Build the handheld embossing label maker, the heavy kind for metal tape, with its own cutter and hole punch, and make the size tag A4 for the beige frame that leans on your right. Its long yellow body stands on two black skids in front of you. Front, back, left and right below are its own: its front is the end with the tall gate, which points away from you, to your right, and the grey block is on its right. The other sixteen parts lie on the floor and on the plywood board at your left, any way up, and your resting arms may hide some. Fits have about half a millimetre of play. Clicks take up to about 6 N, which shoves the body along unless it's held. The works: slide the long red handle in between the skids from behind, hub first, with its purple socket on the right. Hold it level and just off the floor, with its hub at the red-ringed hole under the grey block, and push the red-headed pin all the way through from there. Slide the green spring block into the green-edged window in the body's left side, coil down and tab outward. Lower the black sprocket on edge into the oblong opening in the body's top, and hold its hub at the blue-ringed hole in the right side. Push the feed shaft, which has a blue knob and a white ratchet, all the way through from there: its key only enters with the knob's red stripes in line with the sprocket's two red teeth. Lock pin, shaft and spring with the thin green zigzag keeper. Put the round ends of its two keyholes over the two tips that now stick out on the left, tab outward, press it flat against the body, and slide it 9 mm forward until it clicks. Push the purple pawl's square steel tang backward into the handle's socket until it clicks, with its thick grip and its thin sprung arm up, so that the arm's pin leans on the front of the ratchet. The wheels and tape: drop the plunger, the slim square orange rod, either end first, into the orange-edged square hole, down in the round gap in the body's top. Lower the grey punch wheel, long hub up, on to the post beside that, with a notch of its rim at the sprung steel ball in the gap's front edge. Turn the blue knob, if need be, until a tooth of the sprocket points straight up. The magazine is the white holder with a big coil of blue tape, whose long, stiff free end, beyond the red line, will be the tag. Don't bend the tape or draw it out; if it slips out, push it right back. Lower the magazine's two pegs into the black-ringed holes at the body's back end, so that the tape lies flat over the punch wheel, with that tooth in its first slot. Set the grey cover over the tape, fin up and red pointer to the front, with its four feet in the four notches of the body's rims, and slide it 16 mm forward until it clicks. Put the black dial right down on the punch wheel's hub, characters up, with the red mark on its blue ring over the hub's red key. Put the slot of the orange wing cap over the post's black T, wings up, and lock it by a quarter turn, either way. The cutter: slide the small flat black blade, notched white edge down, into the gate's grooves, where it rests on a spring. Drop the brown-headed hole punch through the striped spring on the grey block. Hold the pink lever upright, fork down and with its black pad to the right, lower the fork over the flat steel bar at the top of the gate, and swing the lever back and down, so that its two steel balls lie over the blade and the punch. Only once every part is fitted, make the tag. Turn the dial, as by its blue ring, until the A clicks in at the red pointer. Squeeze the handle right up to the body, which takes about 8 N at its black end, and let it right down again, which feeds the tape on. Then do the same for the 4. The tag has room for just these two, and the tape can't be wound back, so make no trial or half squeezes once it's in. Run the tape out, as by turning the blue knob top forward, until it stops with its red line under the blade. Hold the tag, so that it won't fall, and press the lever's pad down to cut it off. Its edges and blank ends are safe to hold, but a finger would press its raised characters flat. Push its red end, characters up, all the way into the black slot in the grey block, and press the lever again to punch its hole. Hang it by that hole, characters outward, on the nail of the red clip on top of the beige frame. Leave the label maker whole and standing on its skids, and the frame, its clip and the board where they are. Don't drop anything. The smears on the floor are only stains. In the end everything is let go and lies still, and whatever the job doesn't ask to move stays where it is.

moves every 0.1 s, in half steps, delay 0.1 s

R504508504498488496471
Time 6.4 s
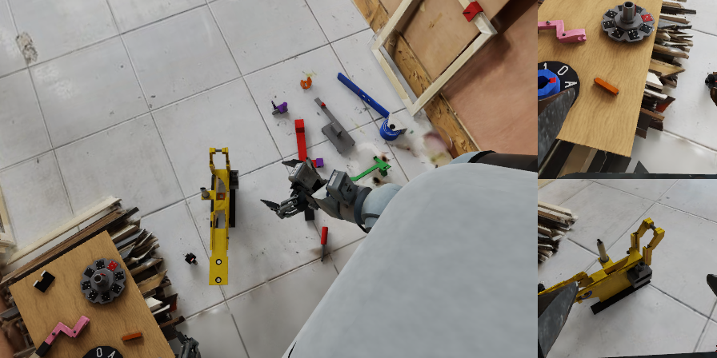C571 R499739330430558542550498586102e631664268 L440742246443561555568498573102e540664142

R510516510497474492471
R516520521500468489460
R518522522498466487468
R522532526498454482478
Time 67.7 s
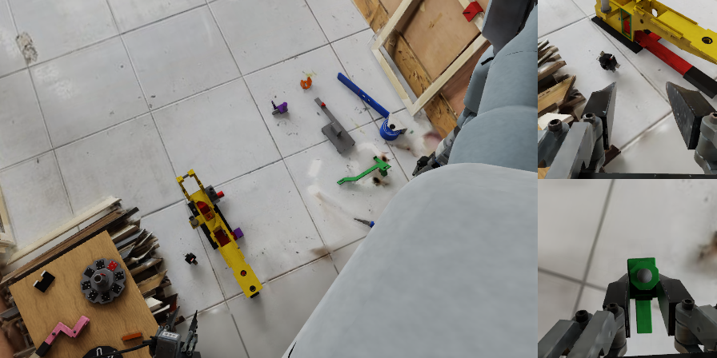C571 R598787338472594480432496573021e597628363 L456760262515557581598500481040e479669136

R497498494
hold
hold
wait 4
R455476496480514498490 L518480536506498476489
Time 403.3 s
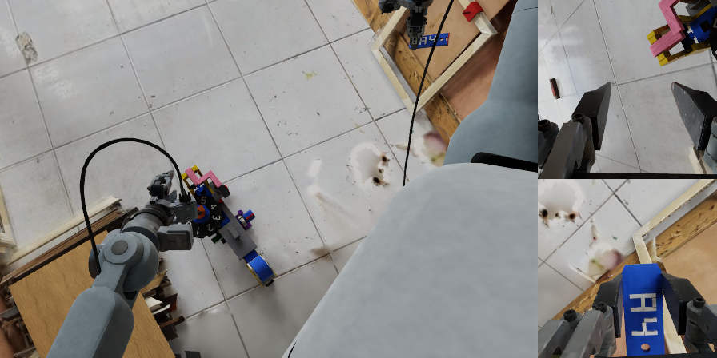C571 R588715406538592493500508600031e577575361 L446738330505569572505572430049e422655194

R596424532465378409490e427518516
R588428544482402423490e466510507
R576442539494424439490
R538478509496464472490
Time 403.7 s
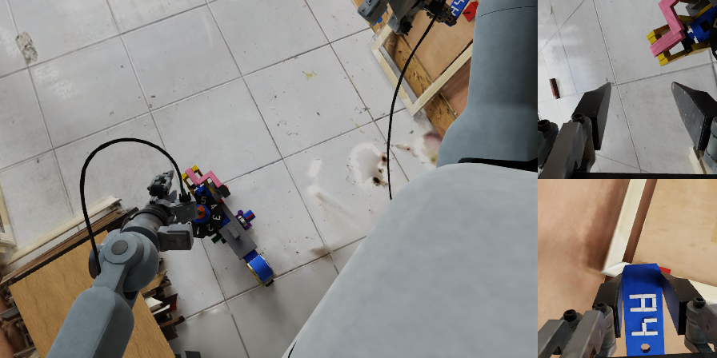C571 R605701416576561522448536578031e566577363 L446738330505569572505572430049e422655194

R515496492498492490490e526508502
R503500500e538510503
R497504497
R497498503
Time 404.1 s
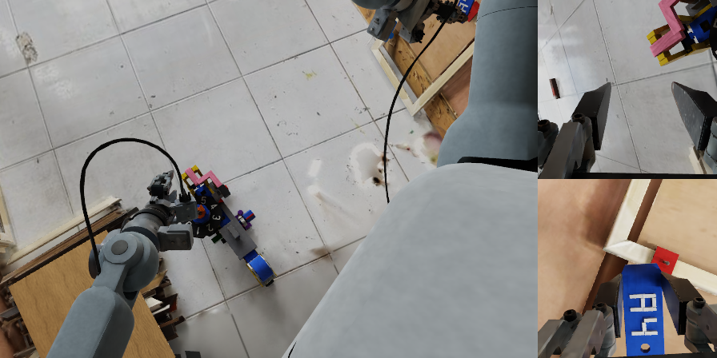C571 R607700415578558524447539576031e567578364 L446738330505569572505572430049e422655194

hold
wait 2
R503526503
R506554503
R510570501
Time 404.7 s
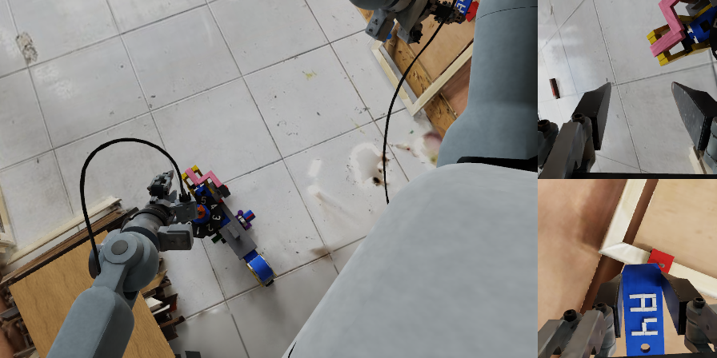C571 R607703415578558525447538576031e567580365 L446738330505569572505572430049e422655194

R509562503
R504542504
R504534504501502501490
R503532503
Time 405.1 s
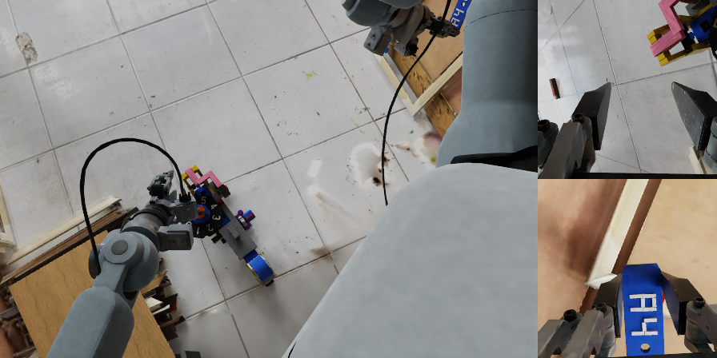C571 R608715416578558524447538576031e565590368 L446738330505569572505572430049e422655194

R504530501e480522506
R503526503e478518506
R503518506
R503514503
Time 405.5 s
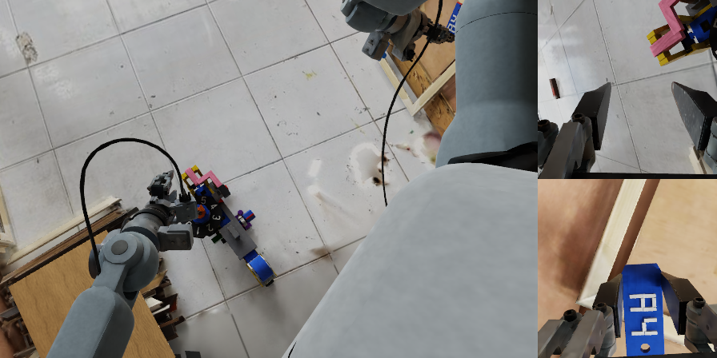C571 R609720416578558524448538576031e563594369 L446738330505569572505572430049e422655194

R504510504
R509508505
R511510505
R511510505e487506502
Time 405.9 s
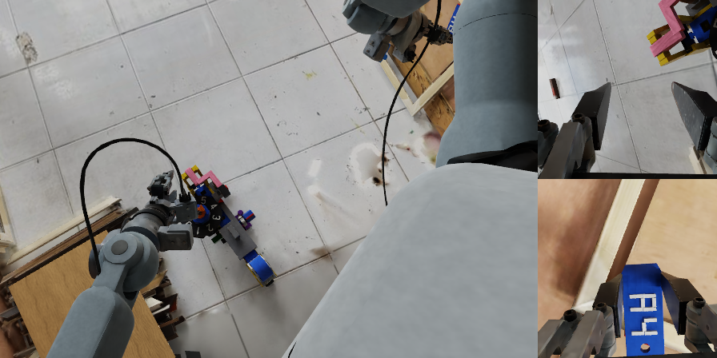C571 R610721416578558524448538576031e563595369 L446738330505569572505572430049e422655194

R506506503e486504500
R504498504
hold
hold
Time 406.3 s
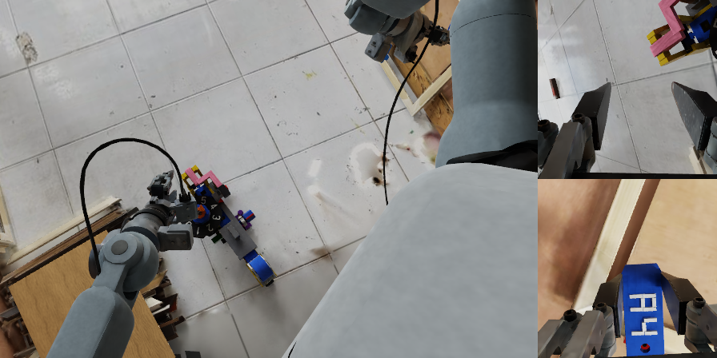C571 R611722416578558524448538577031e562596370 L446738330505569572505572430049e422655194

R504502504
R509504505
R510504504
R510504504
R513506504
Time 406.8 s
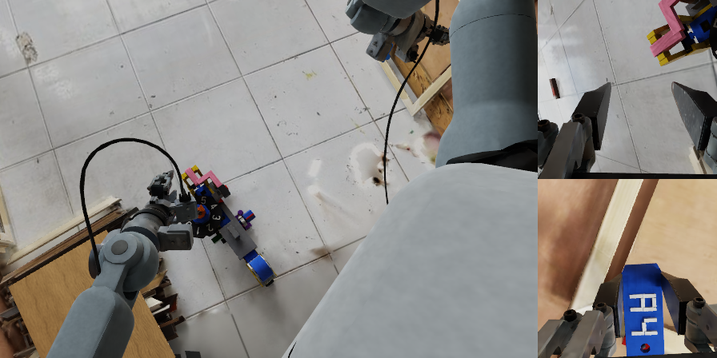C571 R612723417578558524448538576031e562597370 L446738330505569572505572430049e422655194

R516506507e490506502
R511504502e486504500
R510500507
R511504505
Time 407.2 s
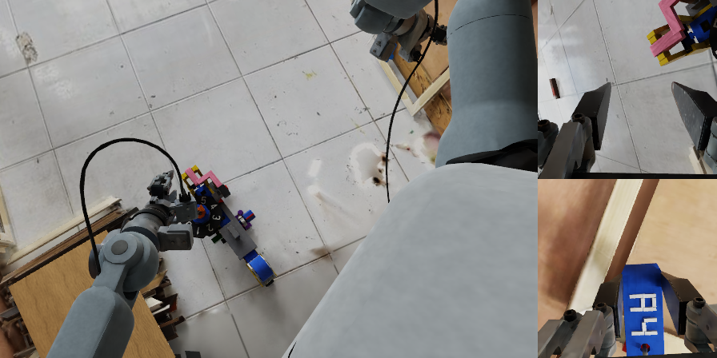C571 R614724418578558524448538576031e561598370 L446738330505569572505572430049e422655194

R511504505
R507504501
R504502501
hold
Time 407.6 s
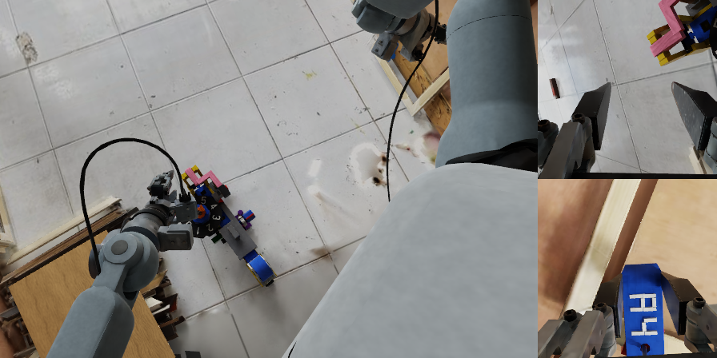C571 R615724419578558524448538576031e561598370 L446738330505569572505572430049e422655194

hold
R503504503504504501490
R503506506511506500490
R500508508514506500490
R500510508514506500490
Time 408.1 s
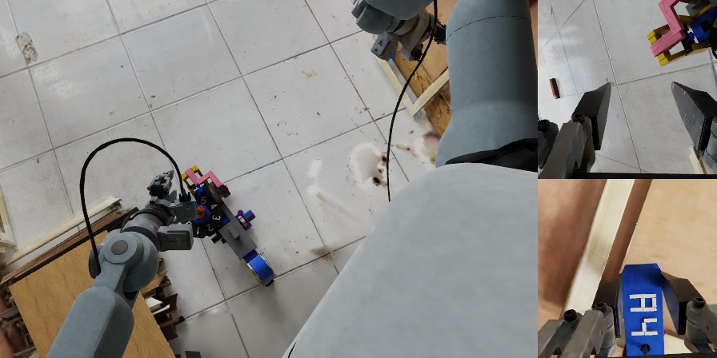C571 R616725420579556525450533580031e561600370 L446738330505569572505572430049e422655194

R502506507510504501490
R503504503e477504501
R503502500503502500514e473502499
R503498500500500497509
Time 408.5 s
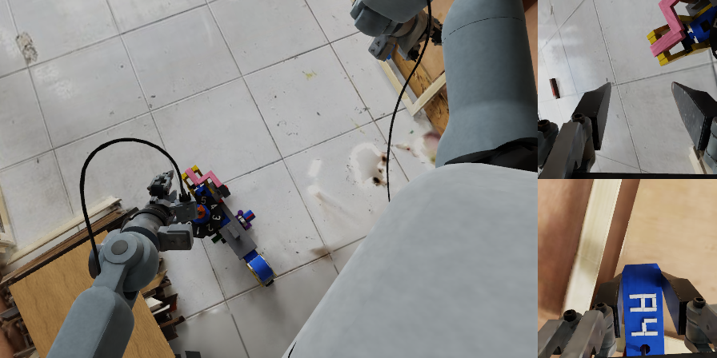C571 R616726421579556526452529583032e559601370 L446738330505569572505572430049e422655194

R490492496499500499514
R477484495500500500508
R464478491500500500505
R463474484e456472491
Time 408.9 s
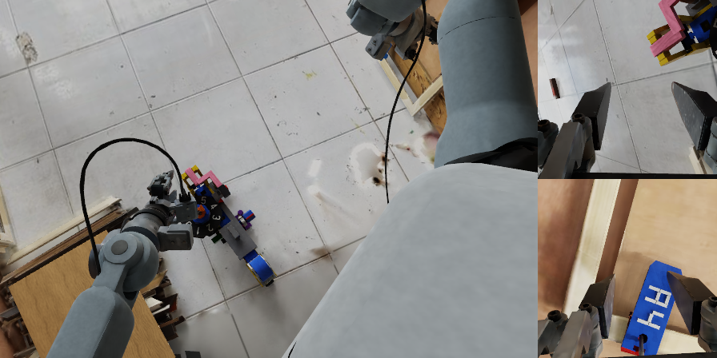C571 R612723420579555526452529583046e555598370 L446738330505569572505572430049e422655194

R460464481e449462487
R460456484
R458444474500498500525
R454436468500500500525
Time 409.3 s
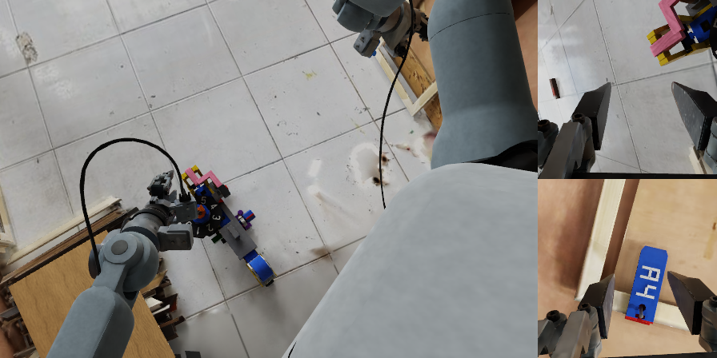C571 R604715417579555527452529583053e548591367 L446738330505569572505572430049e422655194

R471460478500500500517e467458480
R491488492e473486491
R506498497
R504500496
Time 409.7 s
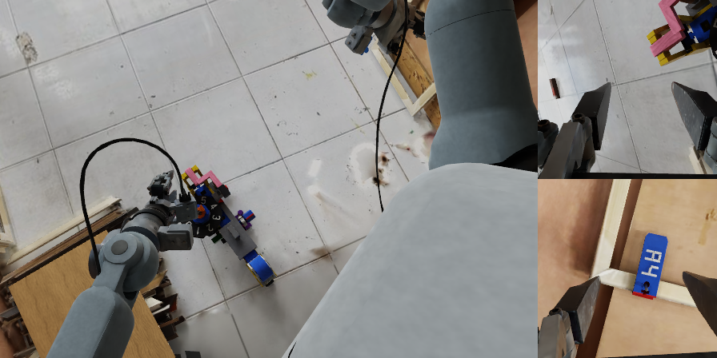C571 R600710414579555527452528583070e544585365 L446738330505569572505572430049e422655194

hold
hold
hold
hold
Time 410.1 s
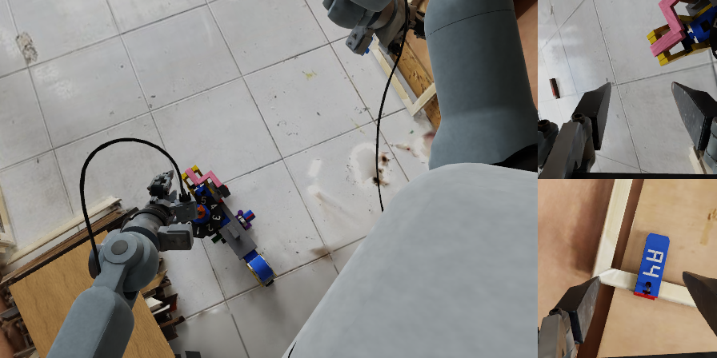C571 R600710414579555527452528583070e544585365 L446738330505569572505572430049e422655194

hold
hold
hold
hold
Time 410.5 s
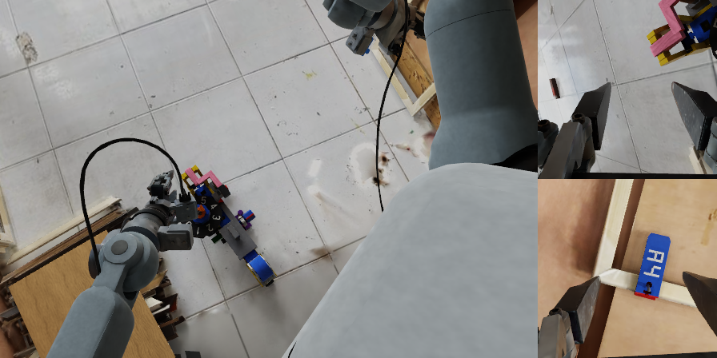C571 R600710414579555527452529583070e544585365 L446738330505569572505572430049e422655194

hold
hold
hold
hold
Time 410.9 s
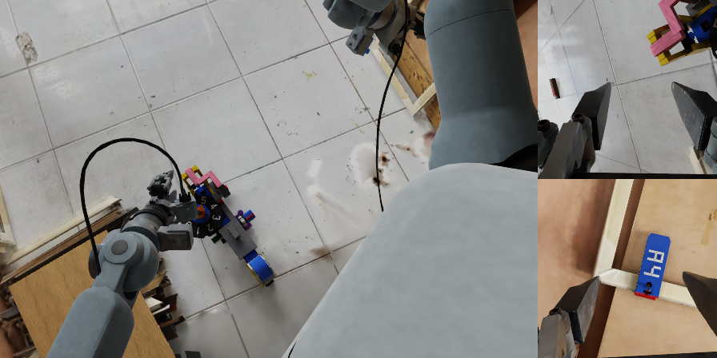C571 R600710414579555527452529583070e544585365 L446738330505569572505572430049e422655194

done
